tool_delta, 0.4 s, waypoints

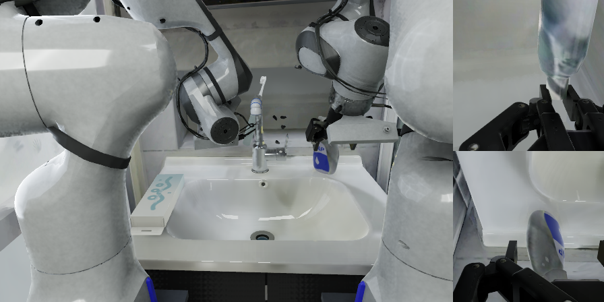R 261 281 771, 2 82 57, -100 0 4, 89. L -85 204 1042, -21 0 98, -98 -2 -21, 22. Camera 375, -2 34 94, 100 5 0

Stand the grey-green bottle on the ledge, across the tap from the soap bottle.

R500500500 L482523405504497498478
